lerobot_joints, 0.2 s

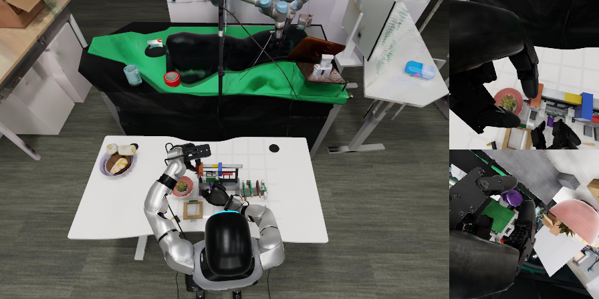R joints -52 -12 107 44 -37 32 -56, 356 46 69, 76 18 -63, 6 94 35, 24, tips -8 71 127, 0 105 125, -44 50 62. L joints -81 45 -55 23 -2 39 -49, 371 96 276, -38 -34 -86, -90 35 26, 30, tips -15 -68 126, -14 -107 125, -52 -47 58. Camera -146 11 1138, 57 -3 -82, -7 -100 -1
{"right_j1.pos": -52.3, "right_j2.pos": -11.9, "right_j3.pos": 106.7, "right_j4.pos": 44.5, "right_j5.pos": -37.3, "right_j6.pos": 32.2, "right_j7.pos": -55.7, "right_grip.pos": 24, "right_thumb_x.pos": -8.4, "right_thumb_y.pos": 70.9, "right_thumb_z.pos": 127.3, "right_index_x.pos": 0.5, "right_index_y.pos": 104.8, "right_index_z.pos": 125.3, "right_middle_x.pos": -43.7, "right_middle_y.pos": 50.4, "right_middle_z.pos": 62.0, "left_j1.pos": -80.8, "left_j2.pos": 44.7, "left_j3.pos": -55.2, "left_j4.pos": 23.2, "left_j5.pos": -1.8, "left_j6.pos": 39.2, "left_j7.pos": -48.7, "left_grip.pos": 30, "left_thumb_x.pos": -14.9, "left_thumb_y.pos": -67.9, "left_thumb_z.pos": 126.1, "left_index_x.pos": -14.3, "left_index_y.pos": -107.2, "left_index_z.pos": 125.1, "left_middle_x.pos": -51.6, "left_middle_y.pos": -47.3, "left_middle_z.pos": 58.4}

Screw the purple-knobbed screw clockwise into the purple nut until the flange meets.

{"right_j1.pos": -56.9, "right_j2.pos": -13.6, "right_j3.pos": 110.9, "right_j4.pos": 37.1, "right_j5.pos": -39.4, "right_j6.pos": 35.3, "right_j7.pos": -45.4, "right_grip.pos": 31, "right_thumb_x.pos": -8.4, "right_thumb_y.pos": 71.4, "right_thumb_z.pos": 127.2, "right_index_x.pos": 0.6, "right_index_y.pos": 104.3, "right_index_z.pos": 125.1, "right_middle_x.pos": -43.7, "right_middle_y.pos": 50.4, "right_middle_z.pos": 62.0, "left_j1.pos": -80.8, "left_j2.pos": 44.7, "left_j3.pos": -55.2, "left_j4.pos": 23.2, "left_j5.pos": -1.8, "left_j6.pos": 39.2, "left_j7.pos": -48.7, "left_grip.pos": 34, "left_thumb_x.pos": -14.8, "left_thumb_y.pos": -68.7, "left_thumb_z.pos": 126.0, "left_index_x.pos": -14.2, "left_index_y.pos": -106.8, "left_index_z.pos": 125.0, "left_middle_x.pos": -51.6, "left_middle_y.pos": -47.3, "left_middle_z.pos": 58.4}
